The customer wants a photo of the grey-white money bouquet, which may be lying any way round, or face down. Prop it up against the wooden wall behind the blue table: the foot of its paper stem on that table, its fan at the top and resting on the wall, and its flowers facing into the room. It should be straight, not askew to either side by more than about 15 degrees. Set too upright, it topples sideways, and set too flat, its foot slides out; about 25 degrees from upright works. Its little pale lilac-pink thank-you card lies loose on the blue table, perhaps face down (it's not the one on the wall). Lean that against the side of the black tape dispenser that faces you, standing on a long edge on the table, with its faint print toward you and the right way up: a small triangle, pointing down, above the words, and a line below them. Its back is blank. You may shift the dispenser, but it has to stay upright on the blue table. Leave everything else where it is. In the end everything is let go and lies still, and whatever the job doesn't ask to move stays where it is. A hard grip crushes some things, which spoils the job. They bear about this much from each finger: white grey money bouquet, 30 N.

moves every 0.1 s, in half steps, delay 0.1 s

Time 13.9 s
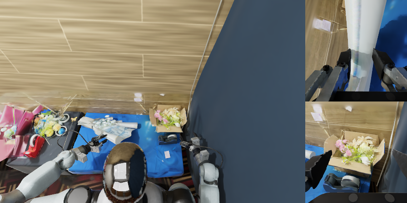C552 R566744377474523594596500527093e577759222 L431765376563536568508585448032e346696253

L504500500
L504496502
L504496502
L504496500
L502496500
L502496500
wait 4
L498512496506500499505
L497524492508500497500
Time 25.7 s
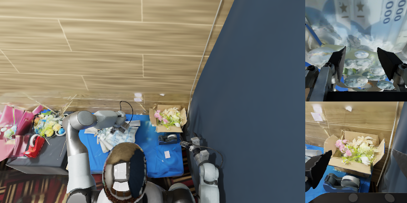C552 R566744377474523594596500527093e577759222 L427810407468594513461499408051e410671350

L492512501
L494506501e490512501
L496502502e490510501
L498502500500498500492
L500502500500500500492
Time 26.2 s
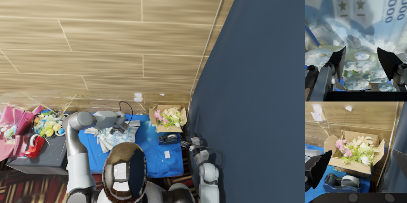C552 R566744377474523594596500527093e577759222 L426811407468594513461499408049e409673350

L500502500500500500483
L500502500500500500483
L500500500500500500483
L500500500500500500483
L500500500500500500483
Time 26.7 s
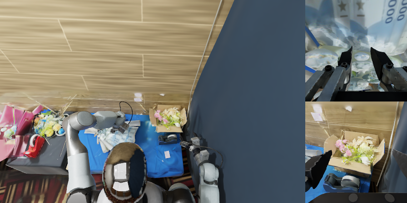C552 R566744377474523594596500527093e577759222 L426812407468594513461499408027e409673350

L500500500500500500485
L500500500500500500486
L500500500500500500487
L500500500500500500492
L500500500500500500492
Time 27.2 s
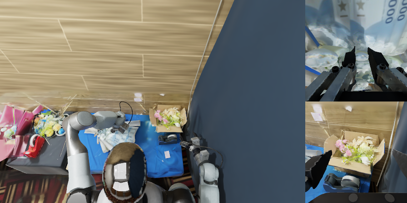C552 R566744377474523594596500527093e577759222 L426812407468594513461499408019e408673350

L500500500500500500492
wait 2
L500500500
L495478493
L490458485500496500490
L483430472500484500490
L481418458500476498490
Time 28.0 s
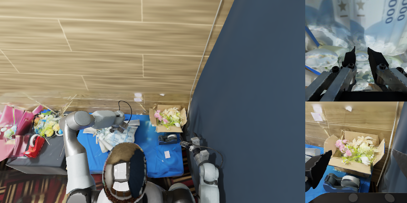C552 R566744377474523594596500527093e577759222 L423804404467594511466499406019e405668347

L486422460499470494490
L490436463497466490490
L497446475499466488490e481456470
L500448482500468486490e490454469
L503448490500468484490
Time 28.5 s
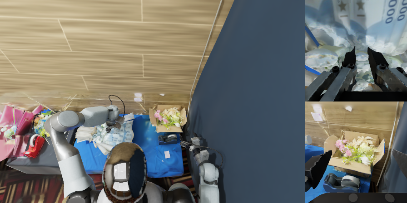C552 R566744377474523594596500527093e577759222 L422789396473596501492499400019e398657340

L505452493502468482490
L509454495504468480490e480466467
L513454493504470480490e490460467
L509454495504470482490
L511458493504470480490
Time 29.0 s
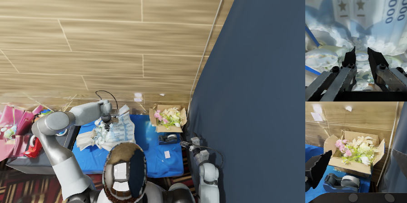C552 R566744377474523594596500527093e577759222 L424778394490599498521500402019e392649331

L513458495507470479490
L517458496508470479490e477468455
L517458496510472479490e485464452
L511460495510472483490
L511464495510472481490
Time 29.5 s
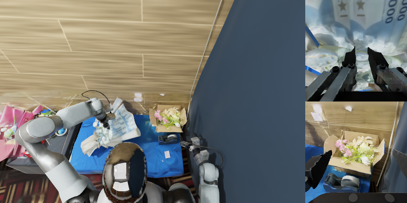C552 R566744377474523594596500527093e577759222 L428767394508600504547500412019e384645320

L512464497512472481490
L512464503514472482490e480478449
L511468505514472482490e485478454
L511470511516472484490
L510472515516472486490
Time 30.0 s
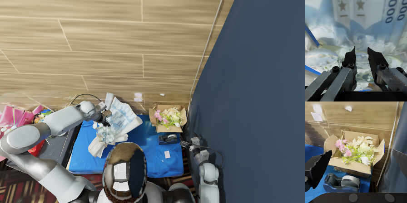C552 R566744377474523594596500527093e577759222 L430758396522595521568500427019e377641309

L514472520516472486490e501480470
L515472526518472486490e515470476
L508476533518470488490
L508482535518470488490
L510486539517470490490e516488504
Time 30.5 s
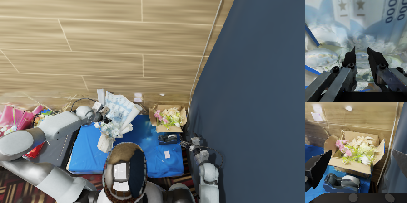C552 R566744377474523594596500527093e577759222 L432751405524587544587500451019e376639303

L513488544517472492490e521486512
L507494547519470494490
L507500547517468494490
L511506544515470496490
L511506542514474498490
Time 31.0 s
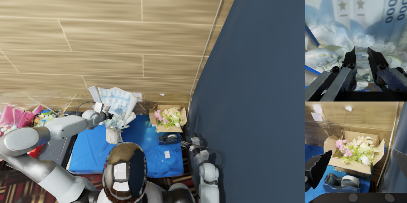C552 R566744377474523594596500527093e577759222 L433749418514577563598500478019e379639308

L509506529510482499490
L507506523506488499490
L503504525504490498490e497522524
L501504524504492500490e491526523
L502502520504492498490
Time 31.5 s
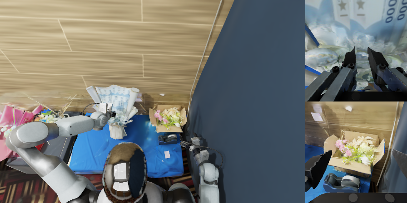C552 R566744377474523594596500527093e577759222 L434751423507573568599500489019e382641315

L504500519504494498490
L502500518504494500490
L502500516504494500490
L502502516504494500490e492522515
L501500510e487522509
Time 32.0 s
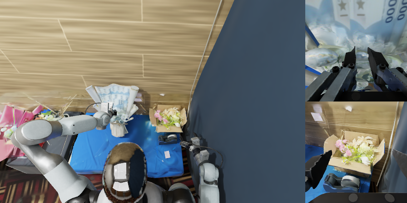C552 R566744377474523594596500527093e577759222 L434751427503571570600501495019e383644319

L501498506
L502496504
L500498502
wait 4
L500500504
L499502506
L501506508
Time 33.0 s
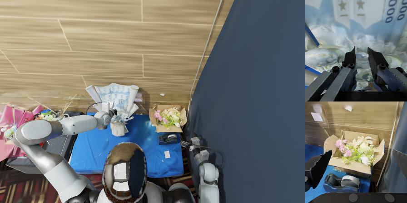C552 R566744377474523594596500527093e577759222 L434752429502570571600500496019e381647320

L501510510e489520509
L501510510e487522509
L499510510500500496490
L499510506
L498512504
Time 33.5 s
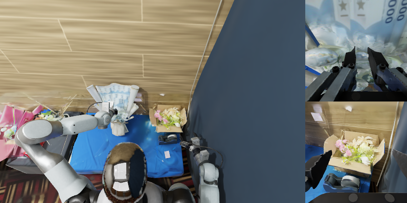C552 R566744377474523594596500527093e577759222 L434753431504570572600499496019e380650322

L500514500
L500500500
L500500500500500500490
hold
hold
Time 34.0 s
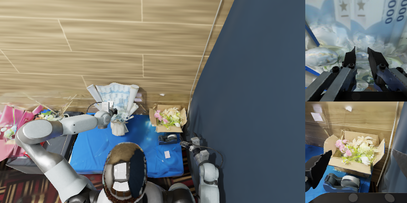C552 R566744377474523594596500527093e577759222 L434753432504569572600499496019e380650322

L500504498
hold
R500518500499496494481 L500502498500500500522
R498538498498494486481 L500502498500500500522
R496564496495490477485e543452479 L500502500500500500518
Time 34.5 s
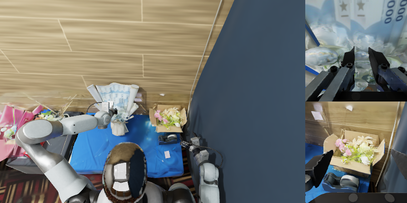C552 R566746377473524593596497528084e578758222 L434754432504569572600499496028e380651322

R493576495493486473495e552444482 L498502500500500500506
R498560496492490481500
R495558493492488481500 L499492492
R491566493493482473500 L500484482
R489576491489480471500 L498466466e472496467
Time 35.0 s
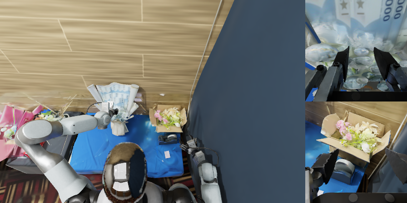C552 R564763376469535588588476540074e589747220 L434752430504569572600499496040e378650320

R489570493487480470500 L498456451e463494453
R487554492489482475500 L504448448
R489542493490484479500 L504448444
R489538493492486481500 L502448446
R489536493490486483500 L500450446
